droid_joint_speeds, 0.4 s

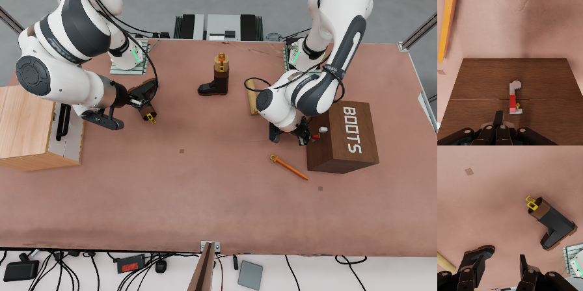R joints 4 11 18 -99 13 90 40, 460 -267 324, -40 14 -91, -34 -94 0, 49. L joints -28 22 -1 -113 43 106 42, 530 415 177, 6 71 -71, -100 8 0, 0. Camera 836 32 936, -32 -1 -95, -2 100 0

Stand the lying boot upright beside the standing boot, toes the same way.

[0.01, 0.00, 0.03, -0.24, -0.15, 0.13, -0.29, 0.00, 0.00, 0.00, 0.00, 0.00, 0.00, 0.00, 0.00, 1.00]
